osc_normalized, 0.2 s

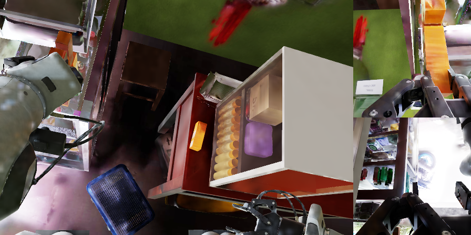R 130 -138 1035, 29 72 -64, -94 35 -4, 54. L 419 310 1190, 71 -11 -70, 15 99 -1, 24. Camera 129 216 1751, 33 -26 -91, 1 -96 27

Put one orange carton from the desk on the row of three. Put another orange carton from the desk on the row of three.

[0.000, 0.000, 0.000, 0.000, 0.000, 0.000, -0.22, 0.013, 0.021, 0.008, 0.004, 0.006, 0.018, 1.00]
